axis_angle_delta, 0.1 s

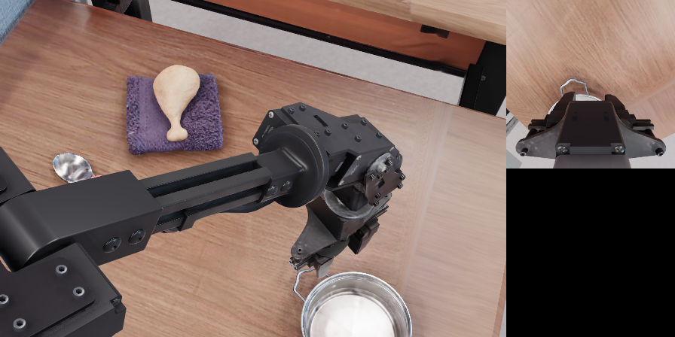R 295 -164 76, 1 0 -100, 83 -56 1, 33. Camera 29 -187 620, 50 19 -85, 36 -93 0

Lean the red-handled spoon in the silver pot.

position: 0.3 3.8 0.0; rotation: -0.01 0.01 1.00 3.9; gripper: 3.4
